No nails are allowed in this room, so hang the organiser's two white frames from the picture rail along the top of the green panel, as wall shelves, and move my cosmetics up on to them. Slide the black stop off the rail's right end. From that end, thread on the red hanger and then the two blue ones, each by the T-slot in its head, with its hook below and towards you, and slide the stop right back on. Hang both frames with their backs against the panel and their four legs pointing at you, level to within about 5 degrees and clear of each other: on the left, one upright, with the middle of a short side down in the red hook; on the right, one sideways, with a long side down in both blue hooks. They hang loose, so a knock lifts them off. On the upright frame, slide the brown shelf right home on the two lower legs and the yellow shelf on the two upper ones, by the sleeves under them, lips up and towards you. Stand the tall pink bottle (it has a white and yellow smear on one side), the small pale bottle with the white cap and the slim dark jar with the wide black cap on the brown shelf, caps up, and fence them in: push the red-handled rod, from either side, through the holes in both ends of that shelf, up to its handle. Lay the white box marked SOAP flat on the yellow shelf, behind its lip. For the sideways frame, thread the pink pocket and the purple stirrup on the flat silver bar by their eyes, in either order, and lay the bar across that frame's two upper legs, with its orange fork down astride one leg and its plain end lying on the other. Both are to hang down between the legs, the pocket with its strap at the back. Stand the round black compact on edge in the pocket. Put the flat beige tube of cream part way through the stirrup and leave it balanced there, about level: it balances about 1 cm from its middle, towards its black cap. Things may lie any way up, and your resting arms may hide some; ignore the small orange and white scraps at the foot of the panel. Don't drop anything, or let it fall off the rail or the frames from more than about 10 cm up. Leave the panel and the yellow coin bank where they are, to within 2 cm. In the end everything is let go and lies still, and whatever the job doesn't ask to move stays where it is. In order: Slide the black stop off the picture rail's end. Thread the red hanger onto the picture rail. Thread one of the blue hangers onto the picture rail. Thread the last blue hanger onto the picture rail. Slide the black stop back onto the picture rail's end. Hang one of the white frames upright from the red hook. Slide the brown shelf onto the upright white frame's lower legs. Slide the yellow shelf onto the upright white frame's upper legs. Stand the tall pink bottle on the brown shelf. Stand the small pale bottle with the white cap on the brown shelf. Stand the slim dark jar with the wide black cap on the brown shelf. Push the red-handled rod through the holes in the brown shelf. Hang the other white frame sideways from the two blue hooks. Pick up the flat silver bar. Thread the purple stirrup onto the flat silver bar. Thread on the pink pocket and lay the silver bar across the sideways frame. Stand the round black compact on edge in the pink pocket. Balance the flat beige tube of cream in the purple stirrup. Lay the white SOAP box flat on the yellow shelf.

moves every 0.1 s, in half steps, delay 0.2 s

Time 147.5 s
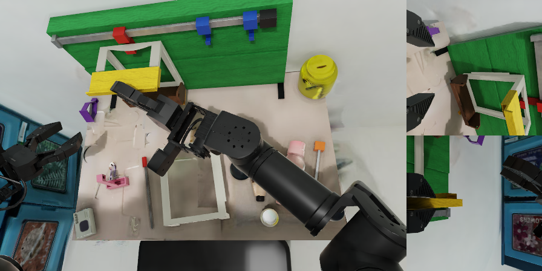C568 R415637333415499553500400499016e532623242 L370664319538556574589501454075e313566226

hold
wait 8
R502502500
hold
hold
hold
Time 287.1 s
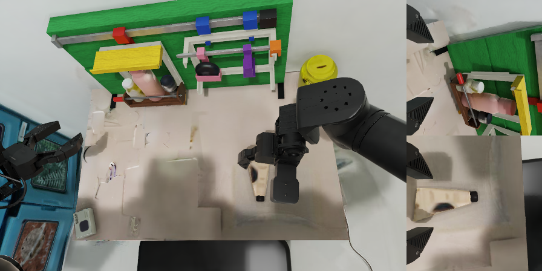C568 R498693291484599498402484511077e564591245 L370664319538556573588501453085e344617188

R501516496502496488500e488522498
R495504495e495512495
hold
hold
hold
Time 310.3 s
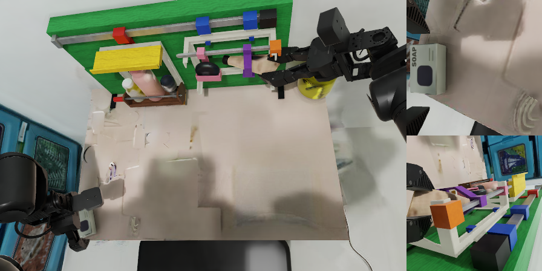C568 R503659347417551524529502596036e558600247 L361705256475596491532500405107e324590245

L502504502500500498460
L500502500500498500460
L500500500500500500460
L500500502502500500460e501494508
L500502502502500500460
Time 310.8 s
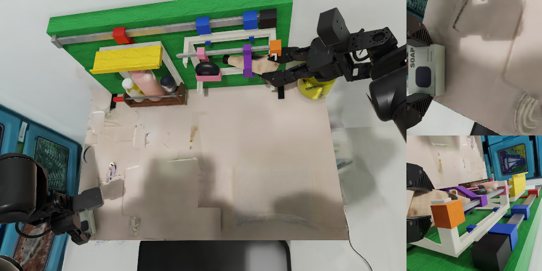C568 R503659347417551524529502596036e558600247 L361706256475596491531499405066e324590245

L500502502500500500460
L500502502500500500460
hold
hold
R500500500500500500514 L500492502
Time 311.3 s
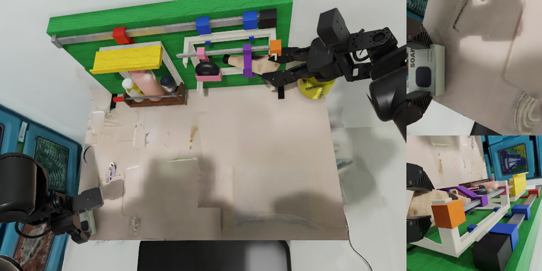C568 R503659347417551524529502596036e558600247 L361706256475596491531500405063e324589246

R500500500500500500512 L500480502
R506494499500500500510 L506458513500510500490
R508482499 L512444527502518500490
R522472495 L526432543502534498490
R531466492 L534424554500546498490
R541464490 L547414562502552500490
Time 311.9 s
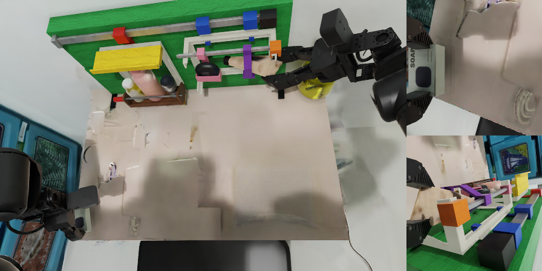C568 R506659346418552524529502596047e559599246 L362697259474596494522500402063e324584249

R543466488502502502500 L547406564502554500490
R549480477502516500500 L549404566502554500490e545376581
R554494465502526498500 L546404569502552502490e552362568
R566520439497540496500 L546402572502550502490
R575536425496552497500 L548404572504550501490
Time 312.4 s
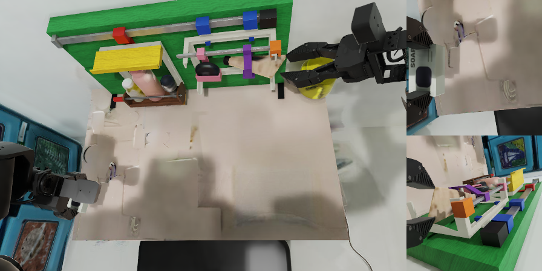C568 R518654342421552532538501593047e567592238 L375675274475597505475499403063e331563265

R578550407491556493500 L550408574504548501490
R578552405491558493500 L552410574502548502490
R570552406491554495500 L553414582504546499490
R567552410491552495500 L554418586504546499490
R546538433494538497500 L557426591504546499490
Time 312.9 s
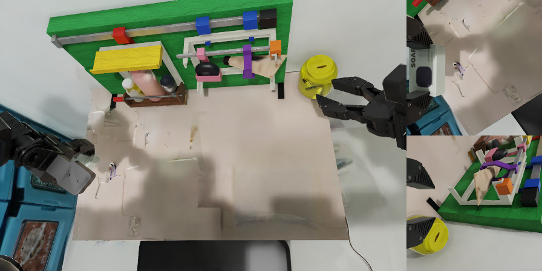C568 R543663324454556568582499557047e579569219 L391649294481597517431500427063e344532269

R524524454496524501500 L559432595504546499490
R510506483498512502500 L560442601502548500490
R497500494 L561448607502548500490
R494494503 L557464611502546500490
R494494503 L558478613502546500490e547532548
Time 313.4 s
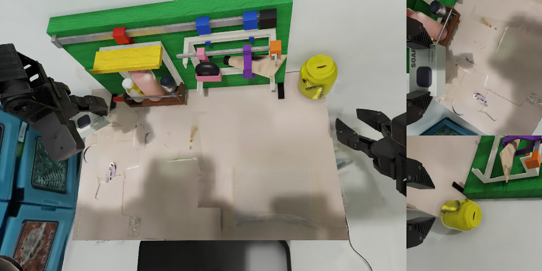C568 R551669314470560574592499539047e580562218 L404635315490597524408500461063e351523269

R497494504 L553494610502542498490e552544554
R495496505 L548504604500538498490
R495496505 L534508576500528498490
R495494505 L523506551500516498490
R497494504 L513504524500508498490
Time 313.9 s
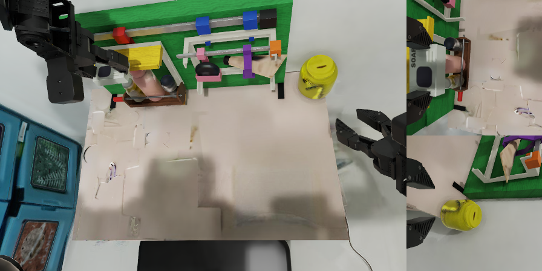C568 R551669314470560574592499539047e580562218 L417631341500596527400500499063e364530280

R497494504 L509502509
R495494505 L506502499
R495494505 L506500497
R497494504 L504500497
R497494504 L504500499
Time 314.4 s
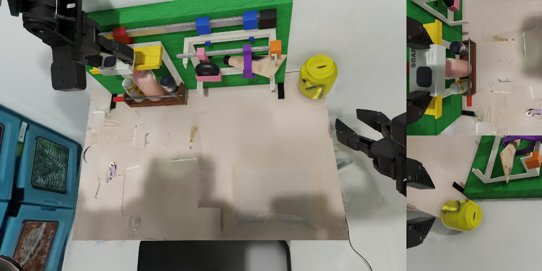C568 R551669314470560574592499539047e580562218 L418632346501596527400500505063e369533283

R495494505 L506500499
R495494505 L506500499
R497494504 L506500497
R497494504 L506500497
R495494505 L506500499
R495494505 L504500499
R497494504 L504500499
R497494504 L505502505
R495494505 L503502510500500500490
R495494505 L505504520500498502490
R497494504 L508506527
R497494504 L506506517
R495494505 L506508515498498498490
R495494505 L508508517e510528513
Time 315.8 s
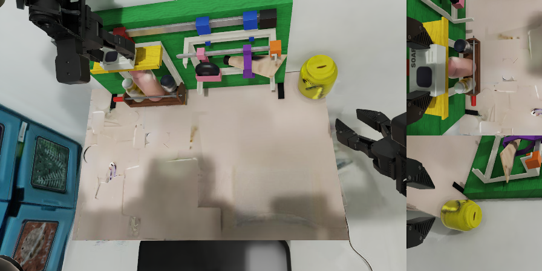C568 R551669314470560574592499539047e580562218 L418633350500596527400499504063e372535284

R497494504 L508508513e506526511
R497494504 L507510505
R495494505 L504512503
R495494505 L504510501
R497494504 L506512499
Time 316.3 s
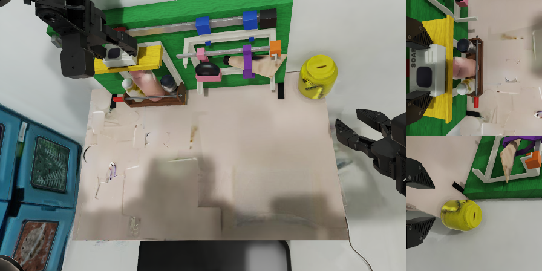C568 R551669314470560574592499539047e580562218 L419635354500596526400499503063e373539286

R497494504 L506514497
R495494505 L506510497
R495494505 L504508497e494516503
R497494504 L504508497e492518503
R497494504 L506506497
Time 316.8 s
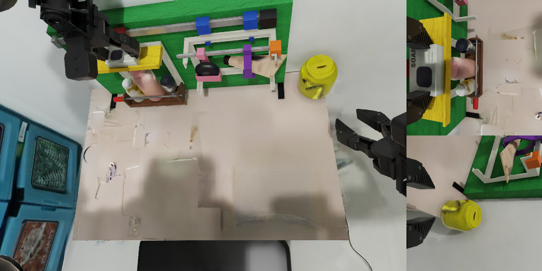C568 R551669314470560574592499539047e580562218 L419637354500596527400499503063e373540287

R495494505 L506504497
R495494505 L504504497
R497494504 L504504497
R497494504 L504504497
R495494505 L503504496
R495494505 L503504496
R497494504 L503502496
R497494504 L504502497
R495494505 L504504497
R495494505 L504504497
R495494505 L503502496
R495494505 L503502496
R495494505 L504502497500500500532
R497494504 L504502497500500500532
